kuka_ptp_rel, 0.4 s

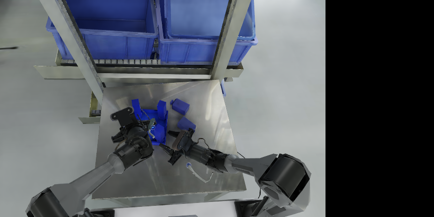R joints 42 99 -31 -17 -42 9, 287 12 66, 55 74 -39, -80 60 1, 49. L joints -47 89 -63 47 60 -92, 328 145 141, 64 24 -73, -38 93 -2, 30. Camera -7 32 849, 49 -1 -87, -6 -100 -2

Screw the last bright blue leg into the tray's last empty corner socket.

R: PTP_REL {A1 0.00, A2 0.00, A3 0.00, A4 0.05, A5 0.00, A6 0.00}
R: GRIP(50.5)
L: PTP_REL {A1 0.09, A2 -0.17, A3 0.31, A4 -0.07, A5 -0.40, A6 -0.02}
L: GRIP(0.0)
